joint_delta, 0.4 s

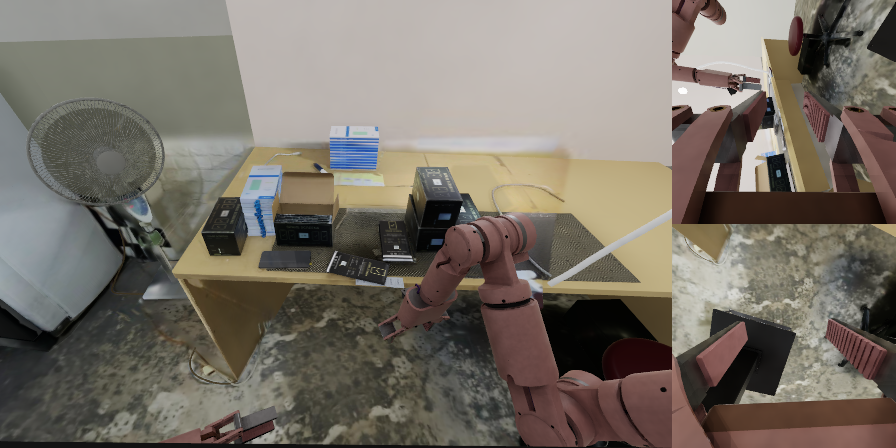R joints -67 113 84 -111 -15 122 -1, 385 -146 90, 16 5 -99, 32 -95 0, 81. L joints -35 -98 112 -112 86 -37 36, 223 131 77, 42 -87 -25, -10 23 -97, 40. Torso joints 140. Base. Camera 58 0 688, 76 1 -65, 1 -100 -1

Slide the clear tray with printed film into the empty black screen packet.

L500500500500500500500501 B520504499
